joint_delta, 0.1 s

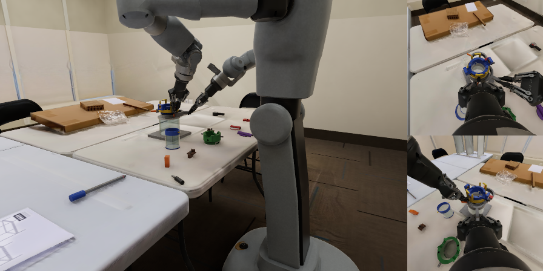R joints -7 38 -67 124 87 -21 44, 434 -47 115, 59 38 -71, 54 -84 0, 12. L joints -18 -48 78 -115 -125 21 -54, 465 31 134, 44 -23 -87, -45 -89 0, 14. Camera -246 975 371, 49 -82 -29, -86 -51 0

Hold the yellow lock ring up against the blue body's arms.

R502506502494502499500488 L500500500500500500500486
